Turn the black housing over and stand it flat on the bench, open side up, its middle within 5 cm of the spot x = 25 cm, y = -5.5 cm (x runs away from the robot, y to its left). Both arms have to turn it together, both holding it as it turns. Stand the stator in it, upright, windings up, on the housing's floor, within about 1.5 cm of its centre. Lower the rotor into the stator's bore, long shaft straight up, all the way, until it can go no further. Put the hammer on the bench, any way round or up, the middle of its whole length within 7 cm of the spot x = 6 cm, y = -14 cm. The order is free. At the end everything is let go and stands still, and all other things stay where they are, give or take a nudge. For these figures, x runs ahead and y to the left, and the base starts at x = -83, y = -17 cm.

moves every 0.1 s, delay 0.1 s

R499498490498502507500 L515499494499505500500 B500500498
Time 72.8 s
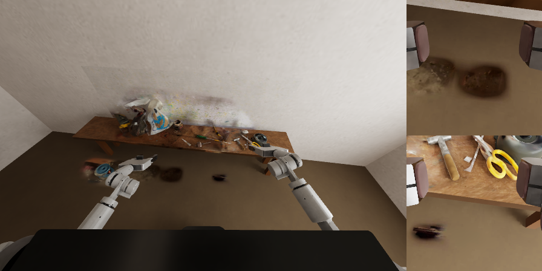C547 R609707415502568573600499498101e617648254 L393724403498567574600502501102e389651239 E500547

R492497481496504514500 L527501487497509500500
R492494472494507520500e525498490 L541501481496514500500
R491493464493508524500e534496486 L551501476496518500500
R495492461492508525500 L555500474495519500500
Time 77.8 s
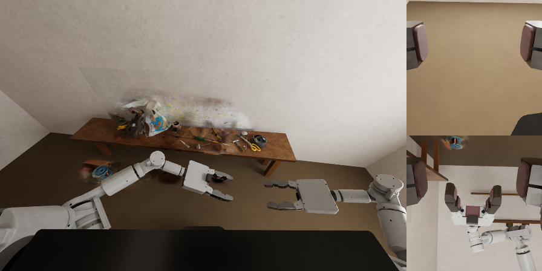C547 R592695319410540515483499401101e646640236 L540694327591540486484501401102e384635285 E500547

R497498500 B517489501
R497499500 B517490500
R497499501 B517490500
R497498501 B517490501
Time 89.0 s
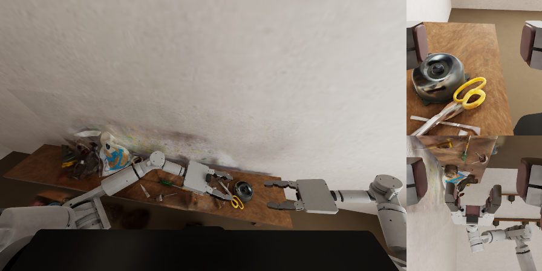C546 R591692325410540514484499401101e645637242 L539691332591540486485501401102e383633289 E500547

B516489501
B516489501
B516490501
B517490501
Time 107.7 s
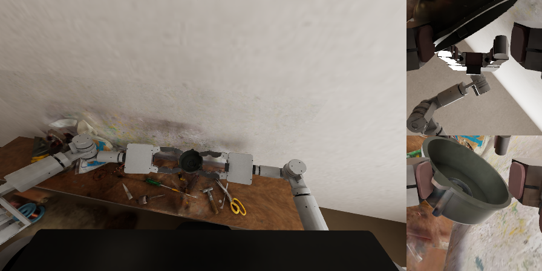C547 R492668353405516526510437577082e595651244 L463667357596528510511436576082e326609276 E500547

R473511511482504496500e502498513 L471513514483496510500
R473514509482503495500 L472513514484497510500
R475514511483503495500 L473514514485497510500
R476514513483503496500 L474515515485497510500
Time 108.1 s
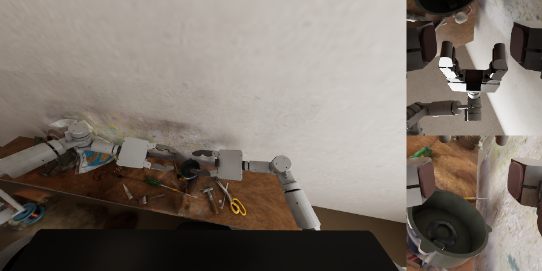C547 R482674358408529526513461591082e593650249 L451672362590544505514460590082e325599283 E500547

R475515511483502496500e499492531 L475516514485498510500
R476517512484502495500e503490536 L477516515486499510500
R477518512484501495500 L478517516486499510500
R481516511486501496500 L482514514488499508500e529497531
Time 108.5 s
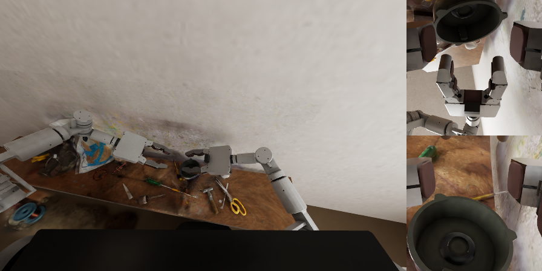C547 R471681362411540520515485598082e589646262 L439680367582558496516484597082e330592295 E500547

R483511509489501497500 L486511512490500506500e529498528
R489507505493501498500e505491522 L492507508494500504500
R494504503496500499500e513494516 L497502506497499502500
R500505502 L498501502
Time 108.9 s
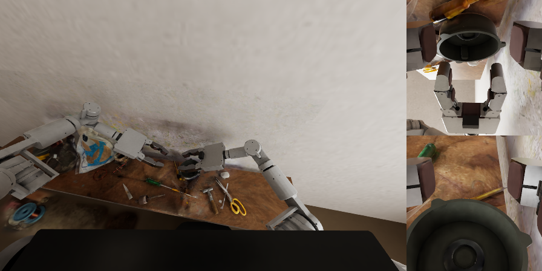C547 R464684365412545514516499599082e588642272 L434685371576564489516497599082e340591305 E500547

R501502501
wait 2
B501504500
B501509501
B502514502
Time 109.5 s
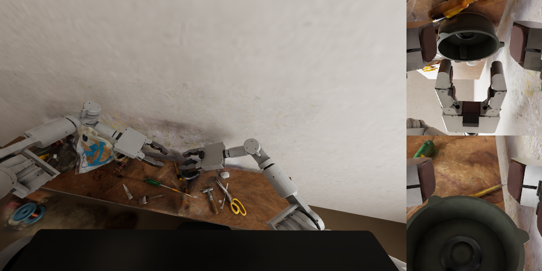C547 R465685366412546514516500599082e589641274 L433685371576564489515498599082e340591305 E500547

B502517502
B503519503
B503519503
B503519503
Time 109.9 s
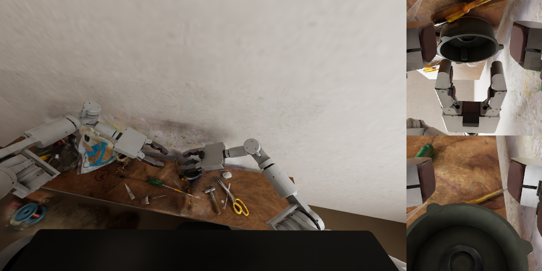C547 R468684366412546513515500599082e592640275 L436684371576564490514498599082e344590305 E500547

B503519503
B503519503
B503519503
B503519503
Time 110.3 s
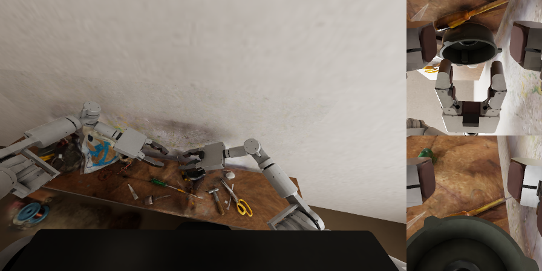C547 R467682366412546513515500599082e592638276 L435682372576564490514498599082e343587305 E500547

B503519503
B503519503
B503519503
B503519503
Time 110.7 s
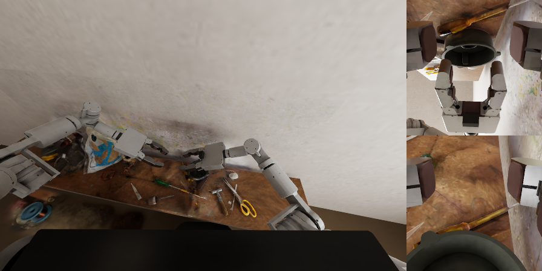C547 R466685363412546513514500599082e591641274 L434684368576564490514498599082e342590301 E500547

B503519504
B503519504
B503519503
B503520503
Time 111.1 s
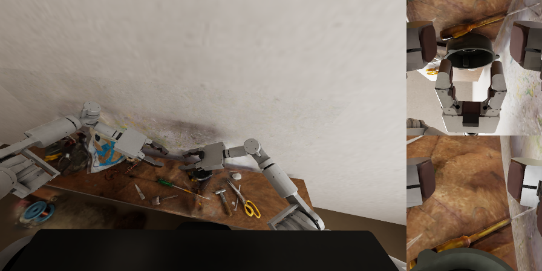C547 R466685365412546512514500599082e592641276 L435685370577564491514498599082e343590303 E500547

B503520503
B503520503
B503519503
B503519504
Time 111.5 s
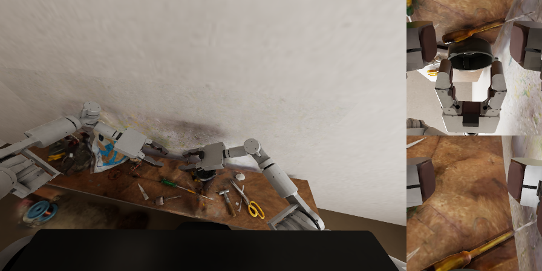C547 R467683364412546512514500599082e593639275 L436683369577564491514498599082e344589302 E500547

B503519504
B503519503
B503519503
B503519503
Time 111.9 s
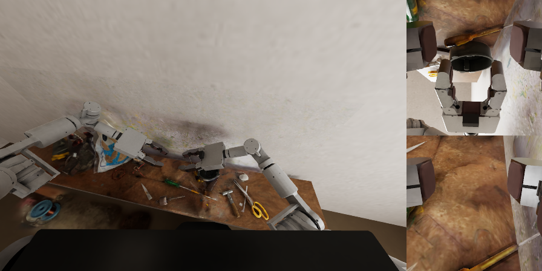C548 R467688364412546512514500599082e593644274 L435688369577564491514498599082e344594302 E500547

B503519503
B503519503
B503519503
B503519503
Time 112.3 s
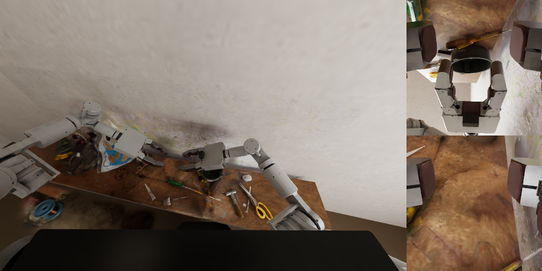C547 R466686365412546513515500599082e591642275 L434686371576564490514498599082e342591304 E500547

B503519504
B503514503
B502510502
B501505501
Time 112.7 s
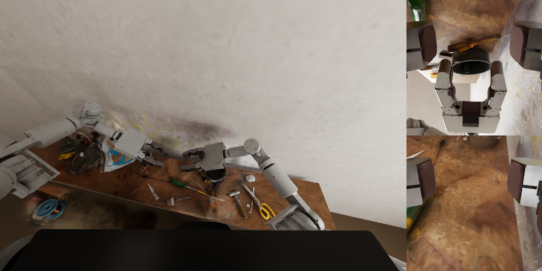C547 R467683366412546513515500599082e592639276 L435683371576564490514498599082e343588304 E500547

hold
hold
hold
R499506500 L500507500500500502500
R499513500500500499500 L499513500500500504500
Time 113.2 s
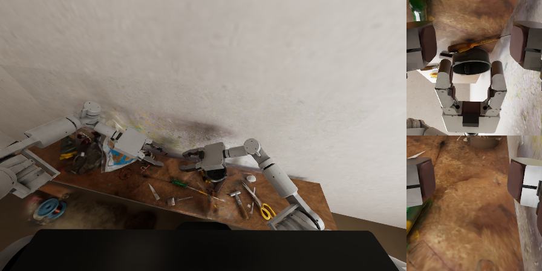C547 R467683366412546513515500599082e592639276 L435683371576564490514499599082e344588304 E500547

R499520500 L499519499501500506500
R499523500500500498500e507499504 L499522499501500506500
R500526500e509498505 L498524498501501507500e503511498
R501527500 L498526498501501507500e505513498
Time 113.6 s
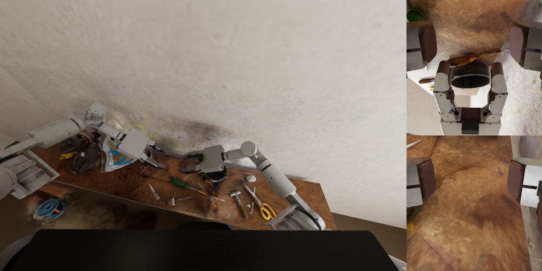C547 R466691365413548513515500599082e593638276 L435691371570571491515499599082e344589305 E500547

R501524501500500498500 L501521499501500505500
R499520500 L500519499500500504500
R500515500 L500515498
R500512500e506498505 L500512499500500502500e504511497
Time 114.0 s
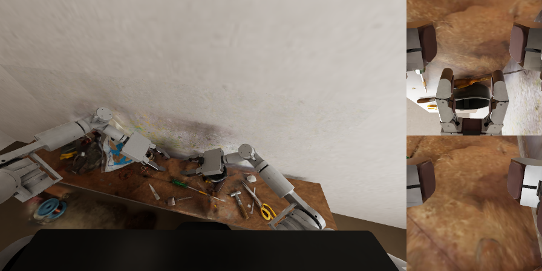C547 R468701366414550513515500599082e594638277 L434699371565575491514499599082e345592304 E500547

R500508500e508498506 L500508500e503511496
R501507500 L502505500
R501505501 L501504499
R500503500 L500503499
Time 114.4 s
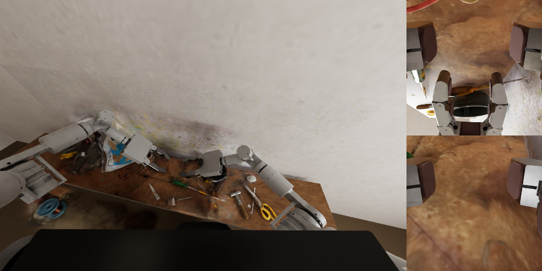C547 R466703365414549513514500599082e595637278 L434702371563577491515499599082e347595304 E500547

hold
Re505499503
Re505499503
R502502500
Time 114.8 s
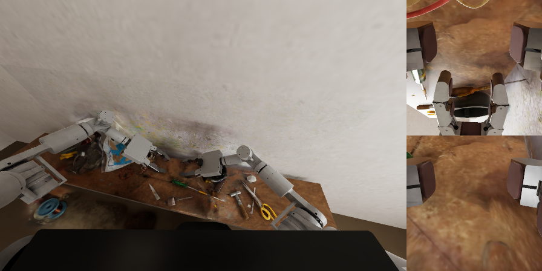C547 R466703366414549513515500599082e595637279 L434703371563577491514500599082e347595304 E500547

hold
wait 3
R505488500500500500506 L507494499500500500506
R511477499500500500506 L513487499500500500506
R518466498500500500511 L518480498500500500509
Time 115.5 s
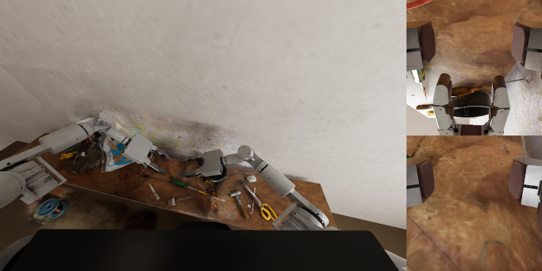C547 R467700366414549513515499599086e598637278 L436702370563577491515499599086e347595303 E500547

R523460498500500500513 L522476496500500500511
R532465497501500500508 L526478496501501499510e500503499
R539473495501500499505 L529482496500501499510e505508500
R549486493 L534489496500500498500
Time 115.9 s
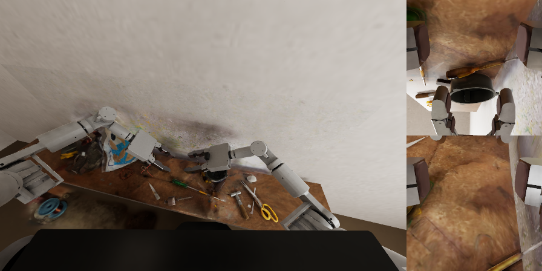C547 R478684365414549513515499599100e608638277 L446692369564576491515499599101e346594304 E500547

R556494493500501500500 L537494495500501497500
R561501492 L538499494500501497500
R562502491e530505477 L540501493499500497500
R563503491500502499500e528504477 L540502492499501497500e520519502
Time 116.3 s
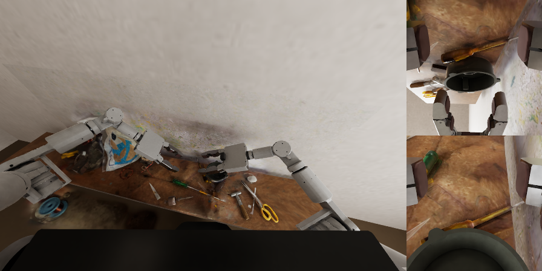C547 R502682361414550514515500599101e622639270 L461689368567574491515499599101e351598305 E500547

R561502492 L540503493500501497500e522521501
R562502491 L542502493499500496500
R563502491 L541502493499501497500
R557510492 L540502494499501497500
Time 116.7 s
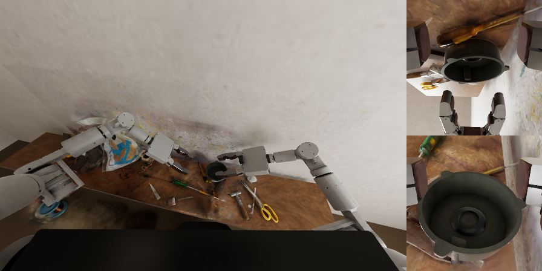C547 R527682357415550515517500599101e634639262 L478690365570571490516499599102e359604306 E500547

R551519493 L540502493499501497500
R535523496e507501489 L532502494e520515499
R521522498e499503493 L526502495500500498500e517514497
R509512499 L517501497
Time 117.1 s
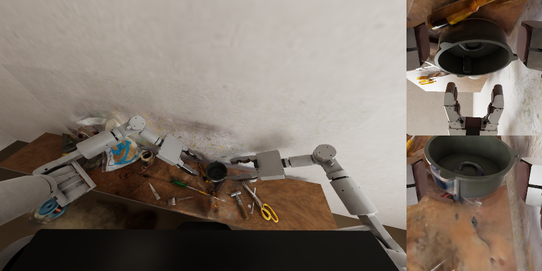C547 R547689355415551516518499598101e642638257 L492692363572569488517499599101e367608307 E500547

R502504499 L507501498
R499500500 L502500500
hold
hold
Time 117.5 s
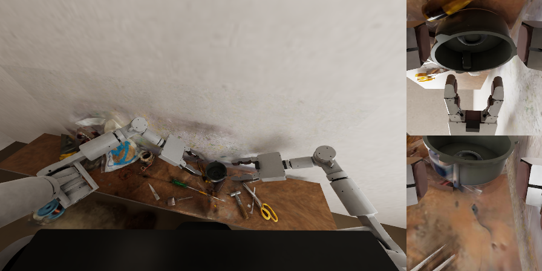C547 R548692354415551516518500598101e641638256 L495692362573568488517499599102e369610307 E500547

hold
hold
hold
hold
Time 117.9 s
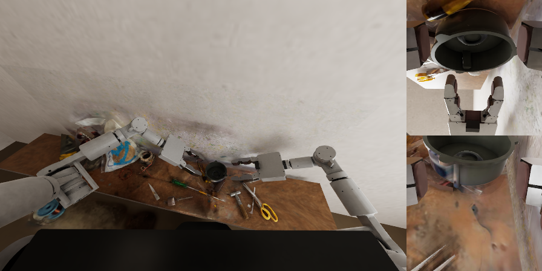C547 R548692354415551516518500598101e641638256 L495692362573567488517499599101e369610307 E500547

hold
hold
hold
hold
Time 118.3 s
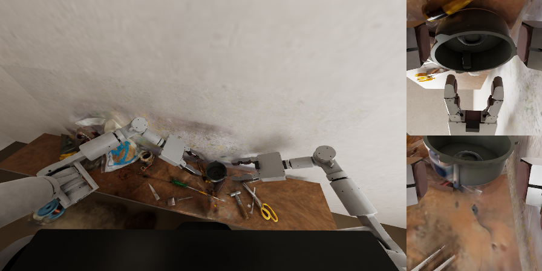C547 R548692354415551516518500598101e641638256 L495692362573567488517499599102e369610307 E500547

hold
hold
hold
hold
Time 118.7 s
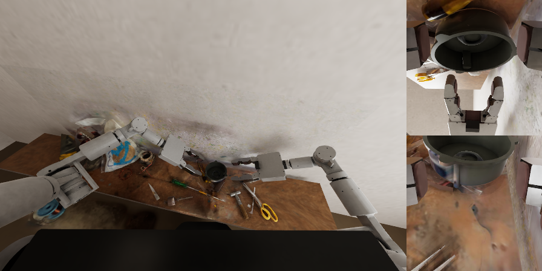C547 R548692354415551516518500598101e641638256 L495692362573567488517499599101e369610307 E500547

hold
hold
hold
hold
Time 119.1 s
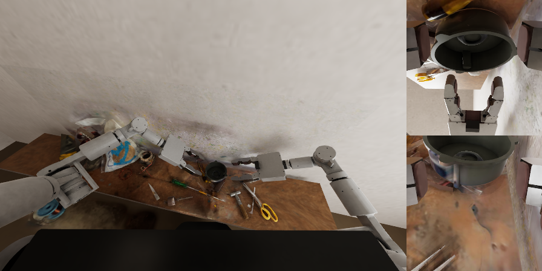C547 R548692354415551516518500598101e641638256 L495692362573567488517499599102e369610307 E500547

hold
hold
hold
hold
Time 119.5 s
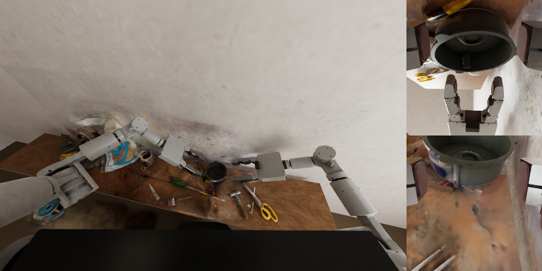C547 R548692354415551516518500598101e641638256 L495692362573567488517499599101e369610307 E500547

hold
hold
hold
hold
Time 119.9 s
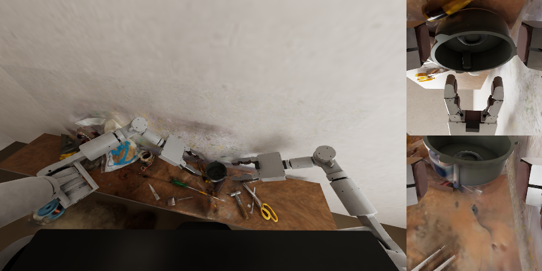C547 R548692354415551516518500598101e641638256 L495692362573567488517499599102e369610307 E500547

hold
hold
hold
hold
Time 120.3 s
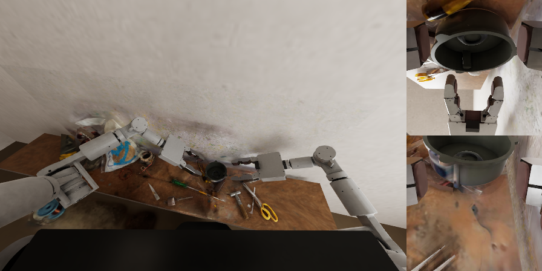C547 R548692354415551516518500598101e641638256 L495692362573567488517499599101e369610307 E500547

hold
hold
hold
hold
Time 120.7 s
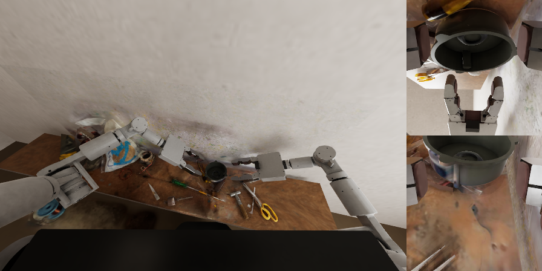C547 R548692354415551516518500598101e641638256 L495692362573567488517499599102e369610307 E500547

hold
hold
hold
hold
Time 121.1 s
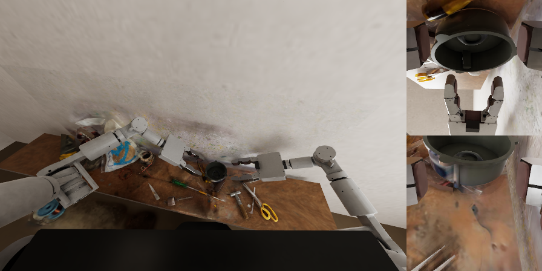C547 R548692354415551516518500598101e641638256 L495692362573567488517499599101e369610307 E500547

hold
hold
hold
hold
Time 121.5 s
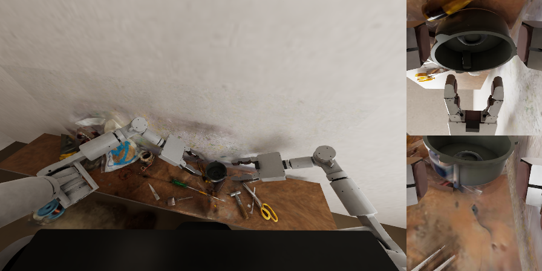C547 R548692354415551516518500598101e641638256 L495692362573567488517499599102e369610307 E500547

hold
hold
hold
hold
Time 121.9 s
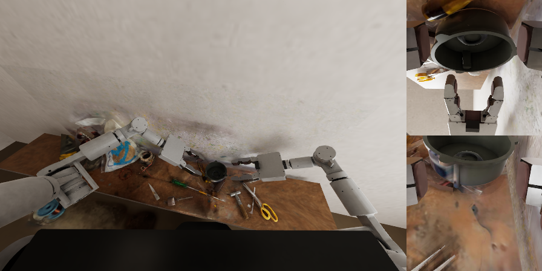C547 R548692354415551516518500598101e641638256 L495692362573567488517499599101e369610307 E500547

hold
hold
hold
hold
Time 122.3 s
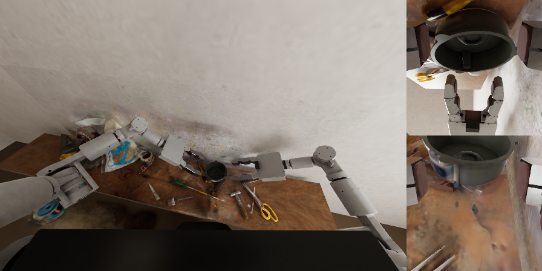C547 R548692354415551516518500598101e641638256 L495692362573567488517499599102e369610307 E500547

hold
hold
hold
hold
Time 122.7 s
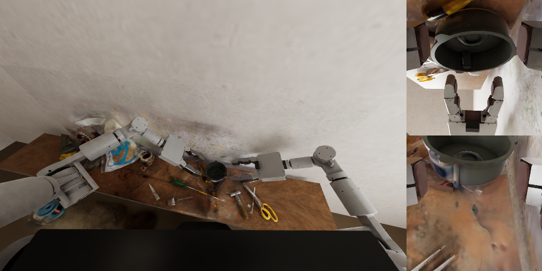C547 R548692354415551516518500598101e641638256 L495692362573567488517499599101e369610307 E500547

hold
hold
hold
hold
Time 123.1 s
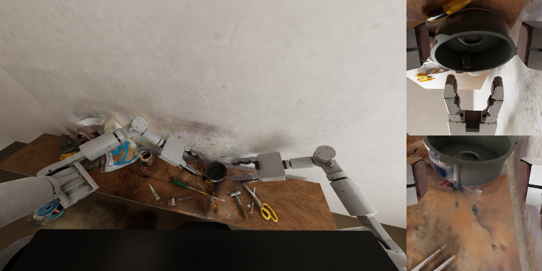C547 R548692354415551516518500598101e641638256 L495692362573567488517499599102e369610307 E500547

hold
hold
hold
hold
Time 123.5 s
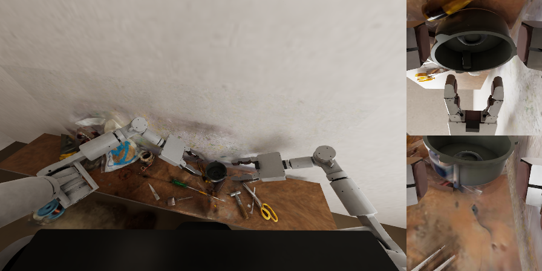C547 R548692354415551516518500598101e641638256 L495692362573567488517499599102e369610307 E500547

hold
hold
hold
hold
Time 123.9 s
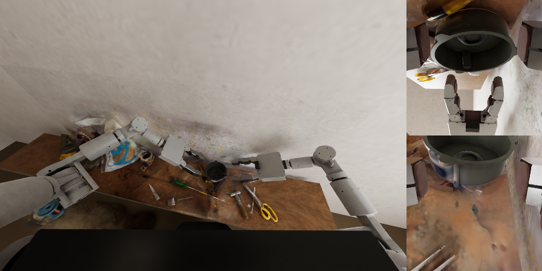C547 R548692354415551516518500598101e641638256 L495692362573567488517499599102e369610307 E500547

hold
hold
hold
hold
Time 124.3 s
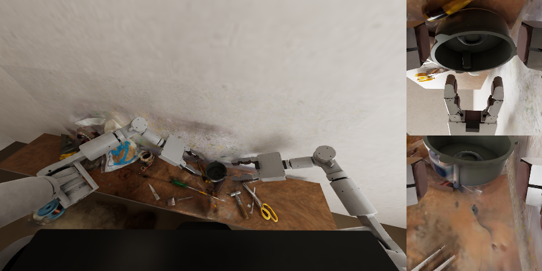C547 R548692354415551516518500598101e641638256 L495692362573567488517499599101e369610307 E500547

hold
hold
hold
hold
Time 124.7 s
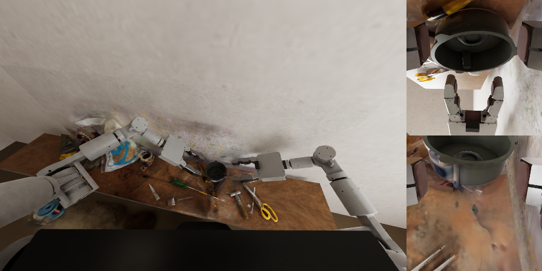C547 R548692354415551516518500598101e641638256 L495692362573567488517499599102e369610307 E500547

hold
hold
hold
hold
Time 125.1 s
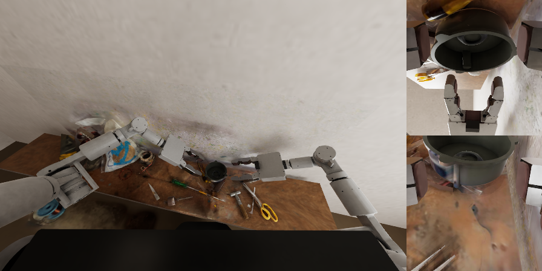C547 R548692354415551516518500598101e641638256 L495692362573567488517499599101e369610307 E500547

hold
hold
hold
hold
